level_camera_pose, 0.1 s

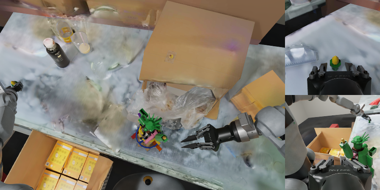R 148 815 110, -86 48 -15, -5 22 97, 17. L -691 1118 469, -33 70 63, 88 0 47, 52. Camera 1158, 0 94 34, 100 0 0
R537704278414548485495522597017 L327780367467570563588500547052

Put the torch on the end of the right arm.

R537704278414549485495522597018 L326781368466570563588500547052
